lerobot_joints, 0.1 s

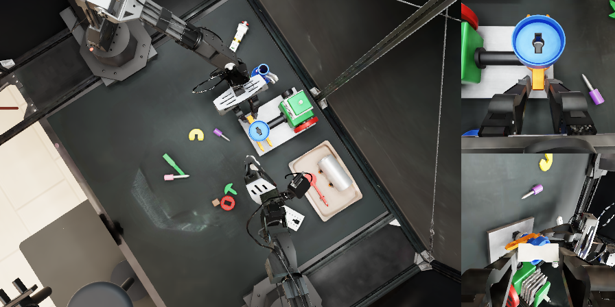R joints -19 -7 46 13 -3 56, 146 -58 130, 26 76 -59, -12 64 76, 45. L joints 37 13 26 -40 34 -107, 214 55 63, -4 -55 -83, -100 5 1, 16. Camera 92 -31 1059, 2 3 -100, 84 -55 0
{"right_j1.pos": -19.3, "right_j2.pos": -6.8, "right_j3.pos": 45.8, "right_j4.pos": 13.5, "right_j5.pos": -3.2, "right_j6.pos": 56.2, "right_grip.pos": 67, "left_j1.pos": 37.3, "left_j2.pos": 12.6, "left_j3.pos": 25.7, "left_j4.pos": -40.4, "left_j5.pos": 33.7, "left_j6.pos": -106.8, "left_grip.pos": 24}

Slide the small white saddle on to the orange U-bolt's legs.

{"right_j1.pos": -24.1, "right_j2.pos": -6.1, "right_j3.pos": 41.4, "right_j4.pos": 24.3, "right_j5.pos": 4.8, "right_j6.pos": 66.3, "right_grip.pos": 0, "left_j1.pos": 36.9, "left_j2.pos": 12.8, "left_j3.pos": 25.5, "left_j4.pos": -40.7, "left_j5.pos": 33.2, "left_j6.pos": -106.9, "left_grip.pos": 0}
